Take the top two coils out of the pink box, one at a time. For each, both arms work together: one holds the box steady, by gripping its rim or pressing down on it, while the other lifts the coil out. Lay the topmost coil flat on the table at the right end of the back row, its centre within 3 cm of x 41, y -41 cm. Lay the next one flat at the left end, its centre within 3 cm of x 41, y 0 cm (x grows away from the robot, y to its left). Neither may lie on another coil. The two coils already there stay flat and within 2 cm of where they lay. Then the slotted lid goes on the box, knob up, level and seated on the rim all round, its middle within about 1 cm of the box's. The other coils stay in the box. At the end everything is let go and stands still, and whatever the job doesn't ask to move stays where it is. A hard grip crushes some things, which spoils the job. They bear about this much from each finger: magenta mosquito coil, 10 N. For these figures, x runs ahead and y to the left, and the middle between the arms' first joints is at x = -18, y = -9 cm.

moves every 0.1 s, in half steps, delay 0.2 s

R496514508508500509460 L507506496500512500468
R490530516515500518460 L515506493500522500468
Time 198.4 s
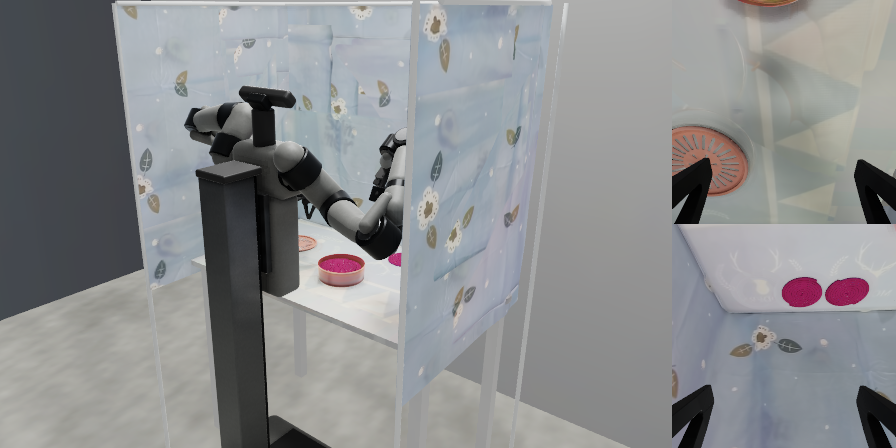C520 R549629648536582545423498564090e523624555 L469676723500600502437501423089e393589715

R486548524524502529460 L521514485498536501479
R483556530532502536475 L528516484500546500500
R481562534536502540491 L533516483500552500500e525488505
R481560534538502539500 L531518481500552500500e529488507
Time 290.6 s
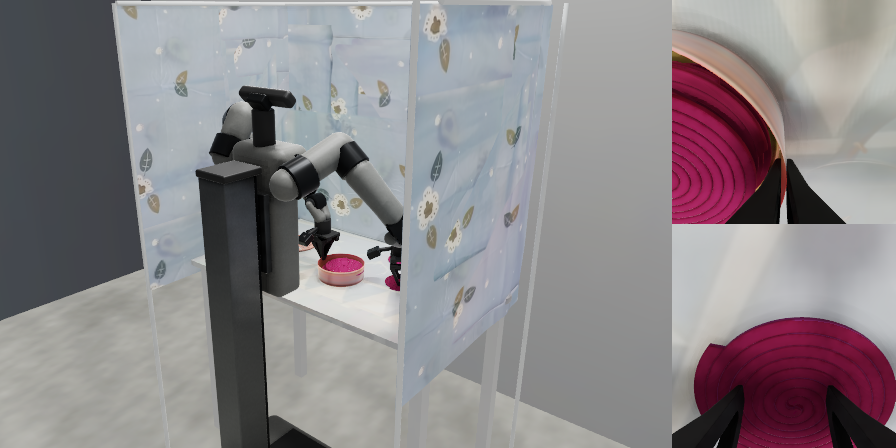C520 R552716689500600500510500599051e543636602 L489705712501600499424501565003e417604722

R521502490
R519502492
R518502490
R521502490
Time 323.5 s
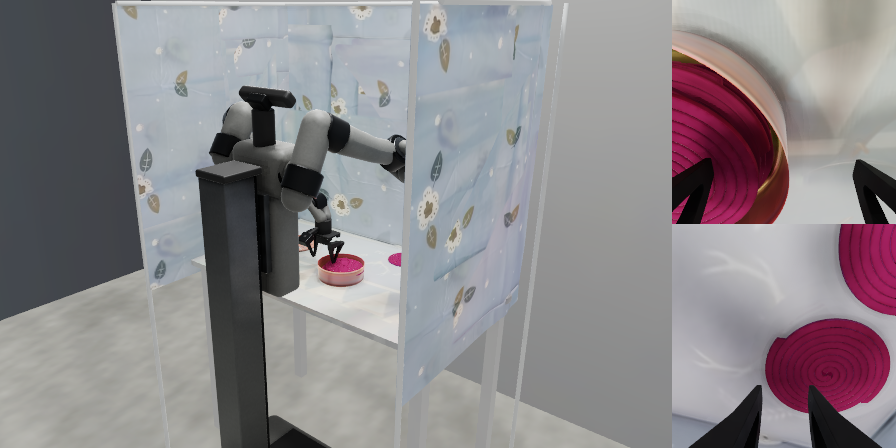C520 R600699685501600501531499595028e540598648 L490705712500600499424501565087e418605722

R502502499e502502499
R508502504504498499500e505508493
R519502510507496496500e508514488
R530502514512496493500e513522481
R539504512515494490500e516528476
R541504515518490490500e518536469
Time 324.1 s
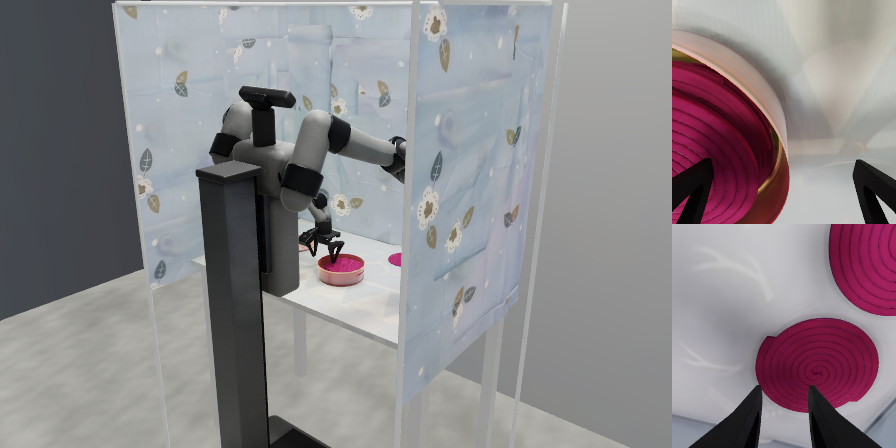C520 R602699687503600503528496596028e541600647 L490705712500600499424501565087e418605722

R541504518519488489500e520542462
R537504519522486489500e519544458
R531504518524484488500e520546455
R524502519524480488500e517548449
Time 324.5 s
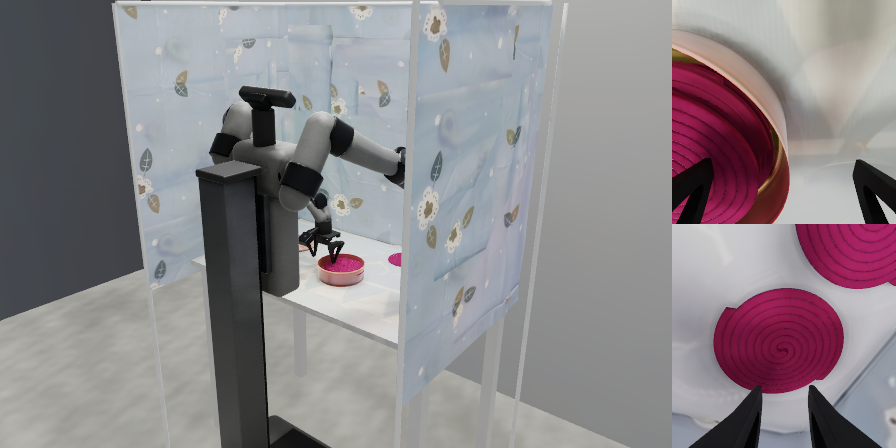C520 R610699692510598516519482597028e544606641 L490705712500600499424501565087e418605722

R511502519525478489500e516550445
R494502521526474491500e512552440
R476504515523470494500e510550437
R455506512523468496500e507548434
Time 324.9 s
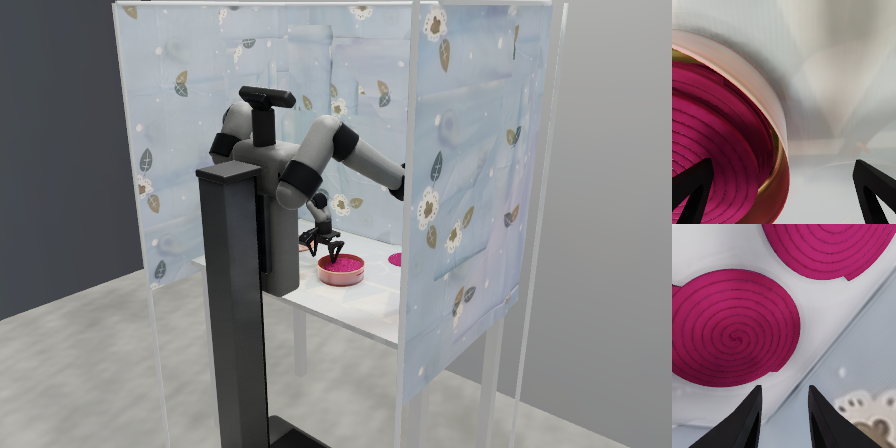C520 R612697699514591538498462592028e547617630 L490705712500600499424501565087e418605722

R434508511523466499500e502546431
R417508504524464504500e501542429
R396510501522462508500e496540430
R379510492521460509500e493534430
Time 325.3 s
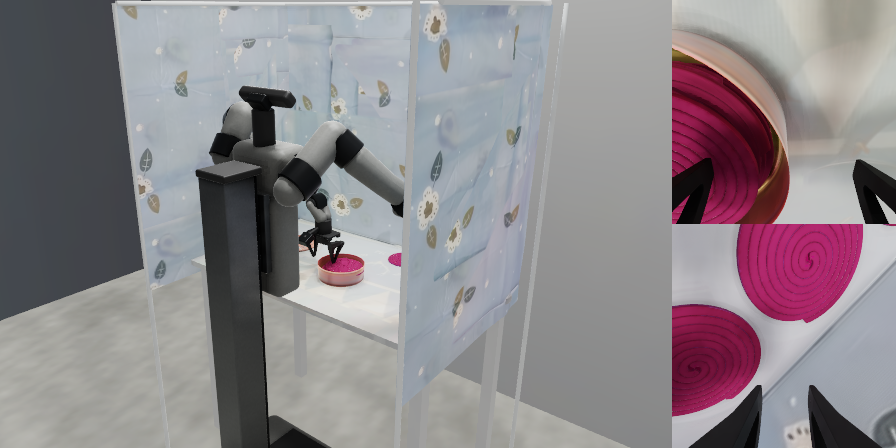C520 R602697703506584553478449583028e548624619 L490705712500600499424501565087e418605722

R363506487519460513500e492528431
R356502477518462516500e490524432
R352498470517462520500e489520437
R349494462515464521500e488516442
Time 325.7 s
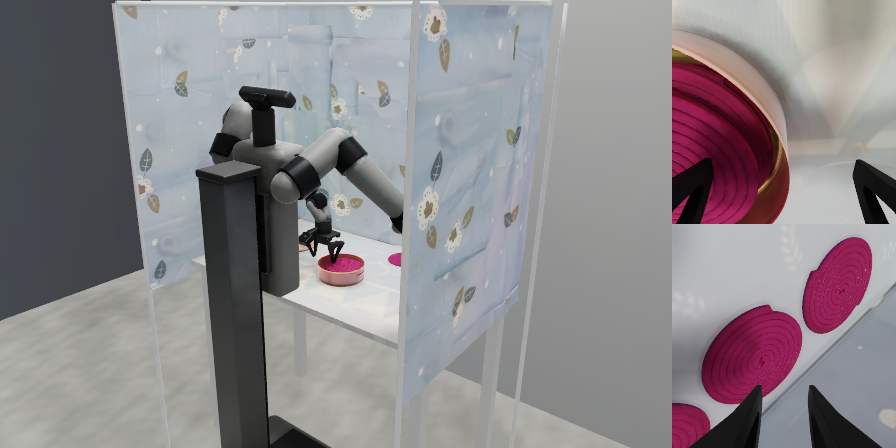C520 R577697704484575564460436565028e547631607 L490705712500600499424501565087e418605722

R352488460514466523500e489510447
R358482458512468524500e489506452
R372480456509472524500e488506458
R387476456510476521500e491502461
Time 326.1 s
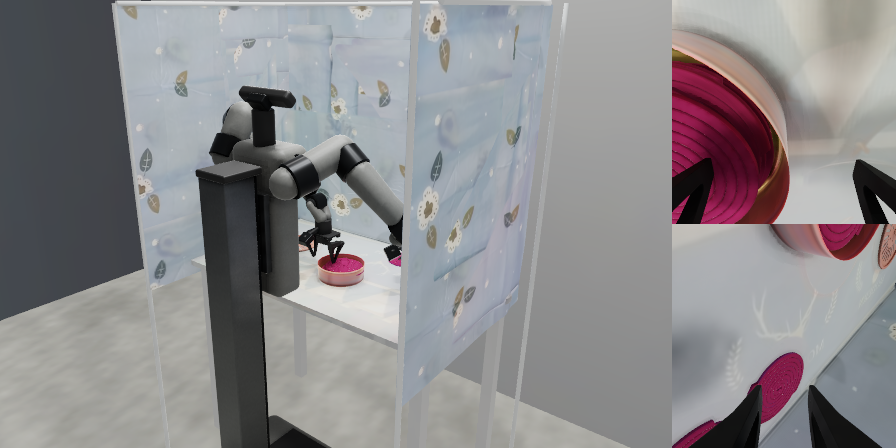C520 R543694697454562563455422544028e545634595 L490705712500600499424501565087e418605722

R403478459508480519500e491500468
R422480463507484518500e494500474
R443484472503488513500e495500481
R466490481502492509500e497500490
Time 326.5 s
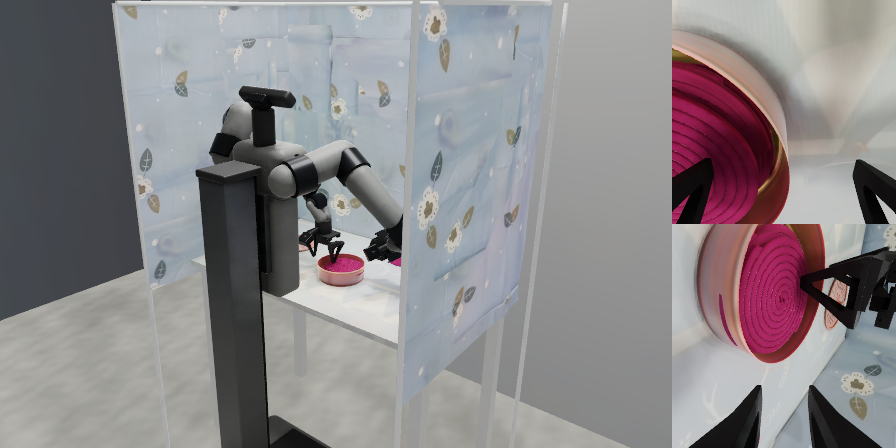C520 R525690691439553559459415534028e543634589 L490705712500600499424501565087e418605722

R485494492e499498496
R496498495
hold
hold
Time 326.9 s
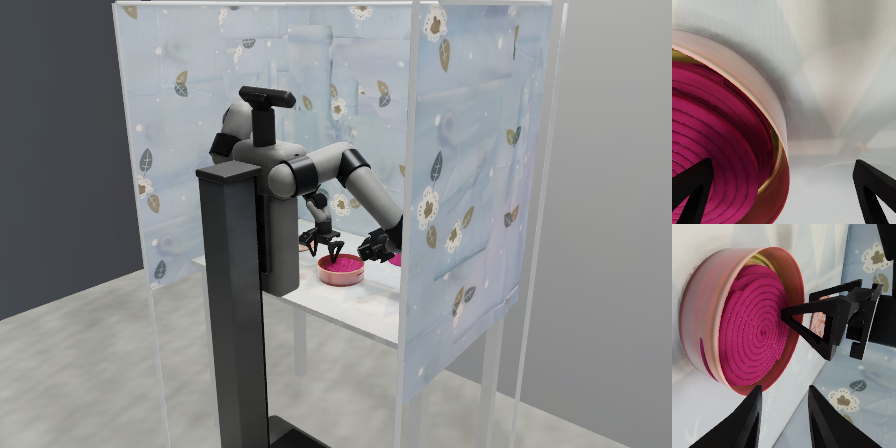C520 R519688688434549557462413531028e543634588 L490705712500600499424501565087e418605722

hold
hold
hold
L500502500
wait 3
L500502500
hold
L500502500
L500502500
hold
L500502500
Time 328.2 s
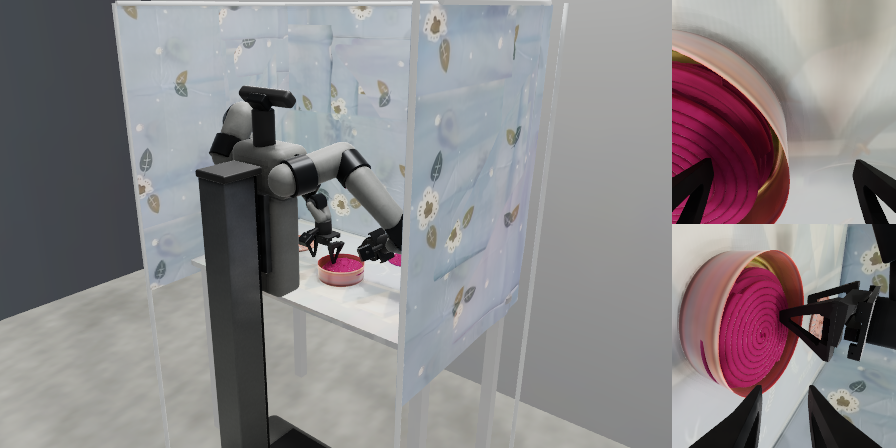C520 R519688687433548557463413531028e543634587 L490706712500600499424501565087e418605722

hold
L500502500
L500502500
L500504500
hold
L500500500
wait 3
L500500500500500500460
L500500500500500500460
L498500501500500500460
L498500501500500500460
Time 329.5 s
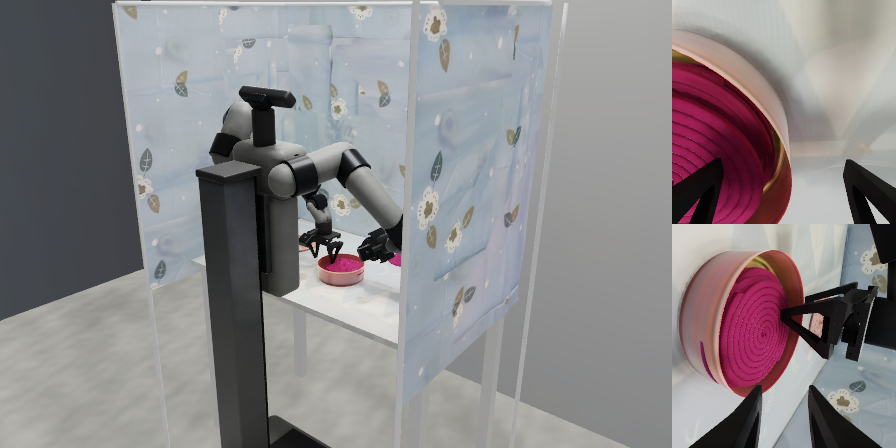C520 R519688687433548557463413531028e543634587 L490706712501600499424501565065e418605722

L498500501500500500472
L500500500500500500487
hold
hold
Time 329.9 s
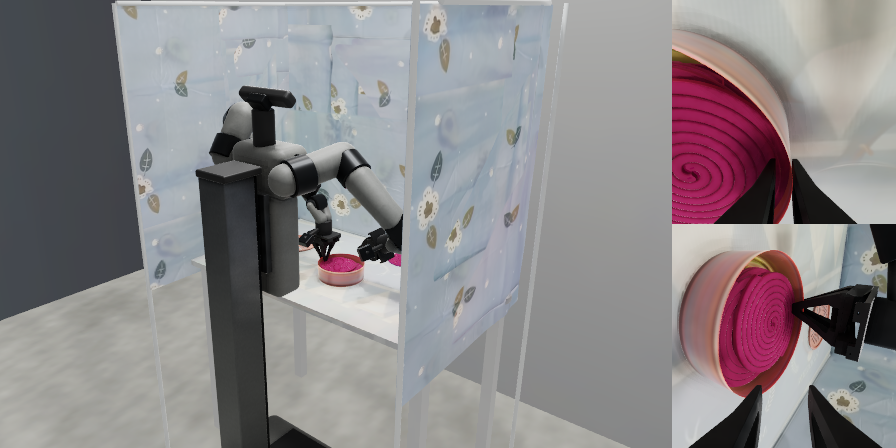C520 R519688687433548557463413531028e543634587 L490706712501600498424501565009e418605722

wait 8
L497500503
L495500504
hold
hold
hold
hold
L498504501
L498506501
L497510500
L497510497
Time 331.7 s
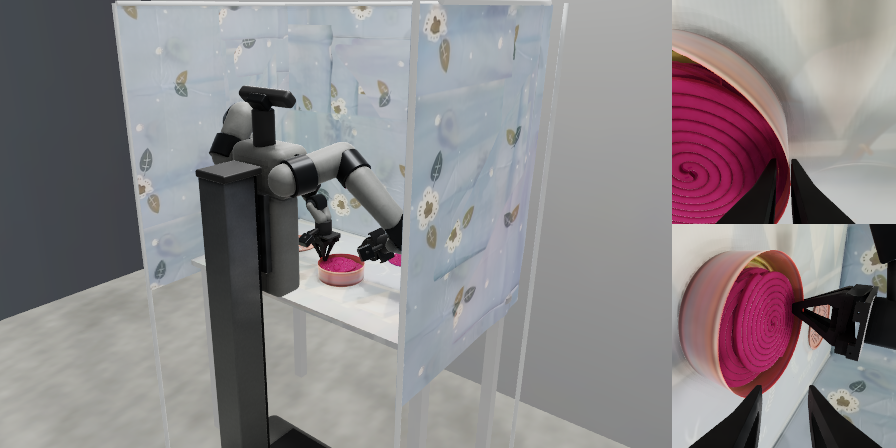C520 R519688687433548557463413531028e543634587 L490706712501600498424502565009e418605722

L499510498
L502508499501500502500
L499510498
L500510497
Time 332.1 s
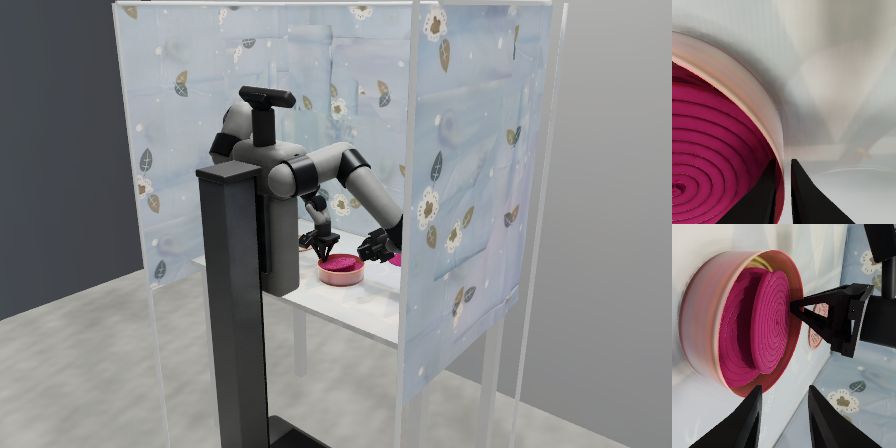C520 R519688687433548557463413531028e543634587 L489708713501600499424501565009e418606722

L502508496
L500504497
L500504497
L500504497
